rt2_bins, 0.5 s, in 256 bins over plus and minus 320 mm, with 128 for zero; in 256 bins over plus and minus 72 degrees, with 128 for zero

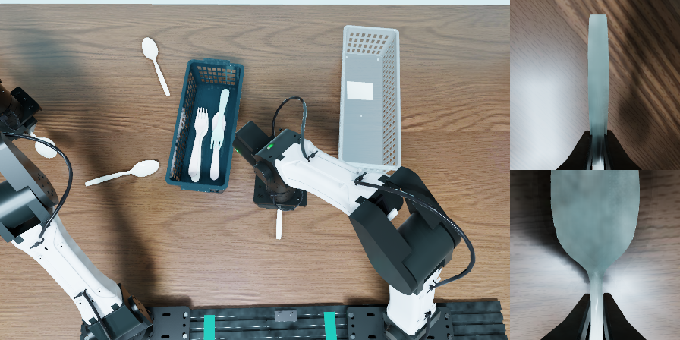R 247 -28 25, -5 -5 -100, -8 -100 5, 8. L 394 509 72, 4 9 -99, 75 -66 -3, 8. Camera 14 26 909, 33 0 -95, 0 -100 0

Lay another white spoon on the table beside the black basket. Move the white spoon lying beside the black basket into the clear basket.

0 149 106 149 132 124 127 250 114 72 138 126 130 103 250
